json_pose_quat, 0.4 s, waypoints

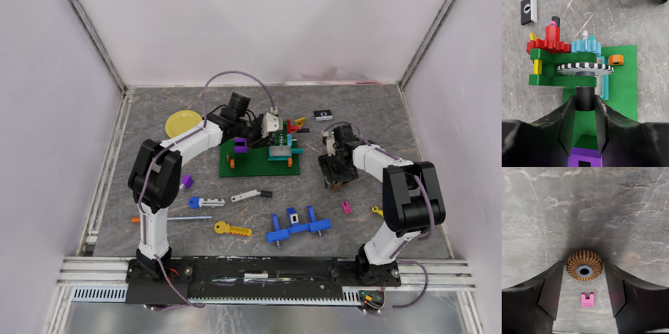R 299 -251 16, 26 7 -96, 25 -97 0, 56. L 408 -26 112, 16 -81 -57, -98 -5 -21, 24. Camera -160 0 962, 48 4 -88, 2 -100 -3
{"right": {"position": [0.299, -0.251, 0.016], "rotation": [0.019, -0.983, -0.125, -0.132], "gripper": 0.056}, "left": {"position": [0.408, -0.026, 0.112], "rotation": [0.244, 0.606, -0.646, 0.395], "gripper": 0.024}}

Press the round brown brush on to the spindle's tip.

{"right": {"rotation": [0.019, -0.983, -0.126, -0.132], "gripper": 0.000}, "left": {"position": [0.408, -0.025, 0.112], "gripper": 0.014}}
